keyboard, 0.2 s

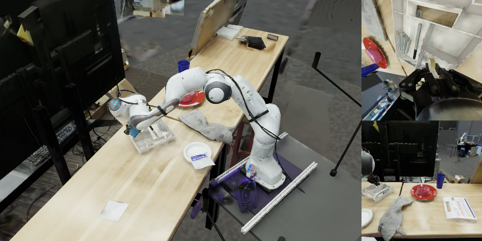R -249 1182 1315, 19 87 45, -64 46 -62, 28. Camera 1231, 0 65 76, 100 0 0

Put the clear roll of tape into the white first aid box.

> a3 r29 s6 z28
